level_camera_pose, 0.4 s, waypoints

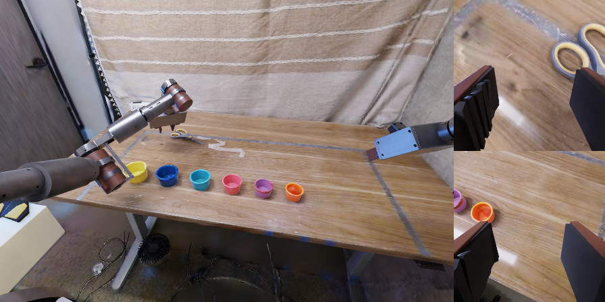R 374 311 422, -14 77 63, 98 0 21, 41. L -271 475 836, -29 82 49, 89 5 45, 46. Base. Head 20 36. Camera 558, 0 58 81, 100 0 0
R593578355486577563598500521041 L432619459471582549589505545046 B500500500 E500500

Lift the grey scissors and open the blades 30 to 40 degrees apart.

L436612465463573557584500555045
